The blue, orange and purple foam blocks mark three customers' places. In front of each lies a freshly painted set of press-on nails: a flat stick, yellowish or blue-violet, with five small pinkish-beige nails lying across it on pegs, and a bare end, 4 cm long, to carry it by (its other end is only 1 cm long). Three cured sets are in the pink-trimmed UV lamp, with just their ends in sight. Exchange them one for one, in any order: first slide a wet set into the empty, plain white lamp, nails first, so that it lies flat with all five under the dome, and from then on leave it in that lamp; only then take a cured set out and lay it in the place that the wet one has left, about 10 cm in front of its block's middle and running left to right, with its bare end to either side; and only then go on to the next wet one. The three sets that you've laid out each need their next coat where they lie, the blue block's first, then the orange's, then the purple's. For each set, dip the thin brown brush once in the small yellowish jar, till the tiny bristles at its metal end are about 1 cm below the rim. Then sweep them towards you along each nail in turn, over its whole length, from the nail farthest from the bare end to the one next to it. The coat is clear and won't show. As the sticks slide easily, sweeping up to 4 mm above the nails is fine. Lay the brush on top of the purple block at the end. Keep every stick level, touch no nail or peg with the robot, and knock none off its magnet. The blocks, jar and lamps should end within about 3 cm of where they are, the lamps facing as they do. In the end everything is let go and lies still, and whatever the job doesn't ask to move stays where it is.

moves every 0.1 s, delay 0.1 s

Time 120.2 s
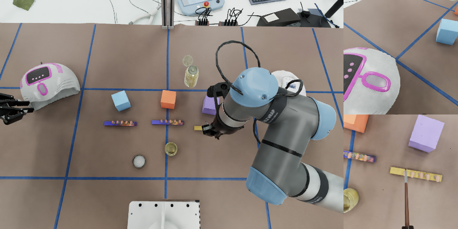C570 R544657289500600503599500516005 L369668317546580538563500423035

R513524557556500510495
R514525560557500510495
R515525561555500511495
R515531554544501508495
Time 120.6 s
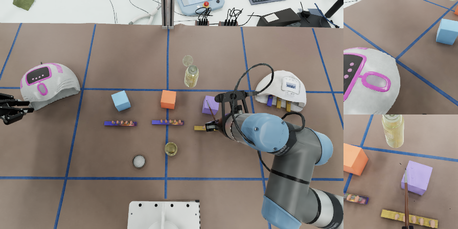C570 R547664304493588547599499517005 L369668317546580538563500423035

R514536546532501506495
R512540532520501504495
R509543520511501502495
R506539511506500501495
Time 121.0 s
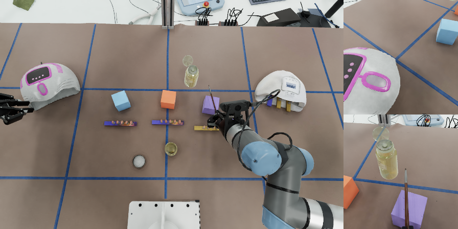C570 R550672315489572568599500516005 L369668317546580538563500423035

R504534505
R502523502
R501515501
R501509500
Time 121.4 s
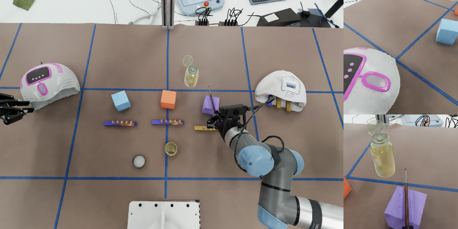C570 R551679316489571570599500516005 L369668317546580538563500423035

R501505500
R501503499500500500515
R501502499500500500515
R500502499500500500515
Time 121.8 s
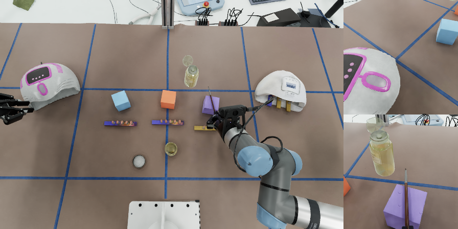C570 R551680316489571570599500516005 L369668317546580538563500423035

R500501499499500500515
hold
hold
hold
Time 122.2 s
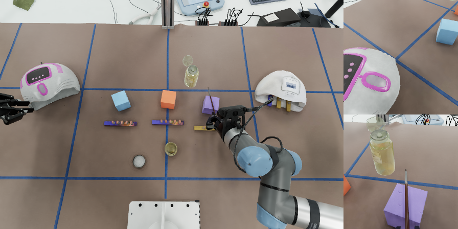C570 R551681316489571570599500516020 L369668317546580538563500423035

hold
R500499501
R500499501
hold
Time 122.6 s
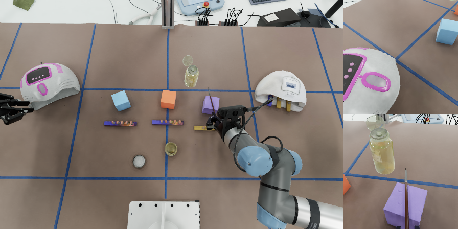C570 R551680316489571569599500516020 L369668317546580538563500423035

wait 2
R501493494
R502486488
R504473479501500499530
R505463472500500499530
R506450465500500499530
R507441461500500500530
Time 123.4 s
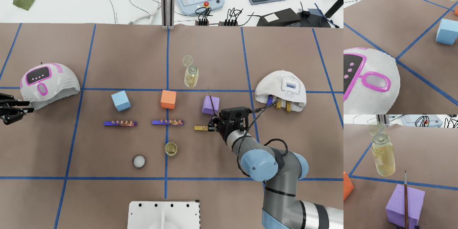C570 R551673311489571570599500516035 L369668317546580538563500423035

R507445463500500500515
R506451468
R505466477
R503479485
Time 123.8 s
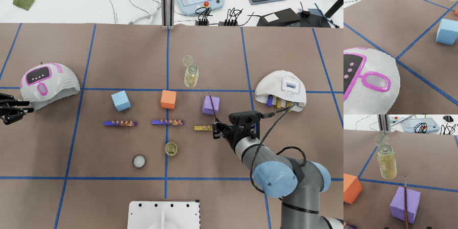C570 R553660303489571570599500516050 L369668317546580538563500423035

R502489491
R501495495
R501498497
hold
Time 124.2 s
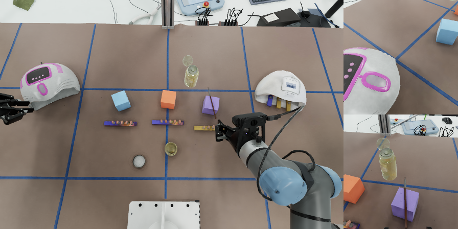C570 R553657301489571570599500516050 L369668317546580538563500423035

hold
hold
hold
hold
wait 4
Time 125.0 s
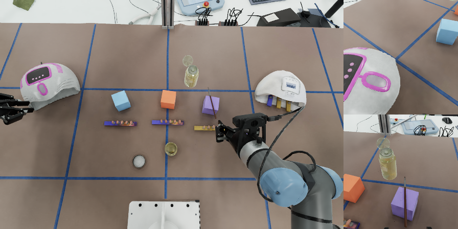C570 R553658300489571570599500516050 L369668317546580538563500423035

hold
hold
hold
hold
